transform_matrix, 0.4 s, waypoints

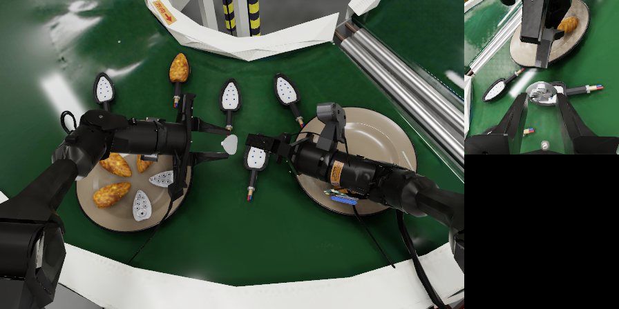R 393 34 118, 43 88 -17, -31 33 89, 79. L 398 97 108, 20 -81 -55, -88 10 -46, 32. Camera -12 -6 856, 46 10 -88, 4 -99 -10
right matrix: -0.847 -0.307 0.434 0.393 0.334 0.328 0.884 0.034 -0.414 0.893 -0.175 0.118; gripper: 0.079
left matrix: -0.429 -0.880 0.201 0.398 -0.580 0.098 -0.809 0.097 0.692 -0.464 -0.553 0.108; gripper: 0.032

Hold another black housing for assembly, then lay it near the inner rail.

right matrix: -0.652 -0.296 0.698 0.452 0.098 0.880 0.464 -0.017 -0.752 0.371 -0.545 0.094; gripper: 0.029
left matrix: -0.945 -0.251 0.212 0.408 -0.319 0.543 -0.777 0.117 0.080 -0.801 -0.593 0.110; gripper: 0.021
